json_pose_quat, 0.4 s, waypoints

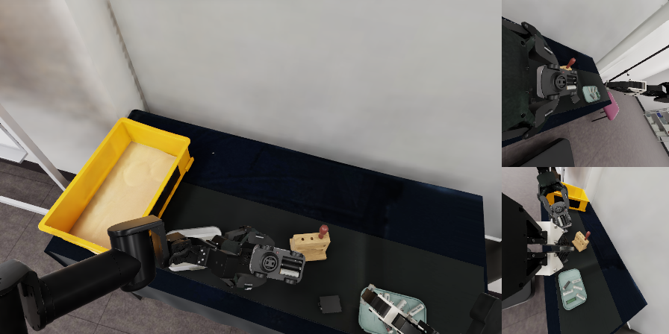R 439 -181 217, 51 41 -76, -10 -85 -52, 13. L 453 56 193, 31 -78 -55, -90 -5 -43, 76. Camera 179 20 1058, 51 17 -84, 31 -95 0
{"right": {"position": [0.439, -0.181, 0.217], "rotation": [0.249, -0.930, 0.121, -0.241], "gripper": 0.013}, "left": {"position": [0.453, 0.056, 0.193], "rotation": [0.152, 0.566, -0.673, 0.451], "gripper": 0.076}}

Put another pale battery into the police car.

{"right": {"position": [0.510, -0.104, 0.239], "rotation": [0.279, -0.868, 0.311, -0.270], "gripper": 0.000}, "left": {"rotation": [0.153, 0.566, -0.673, 0.451], "gripper": 0.036}}
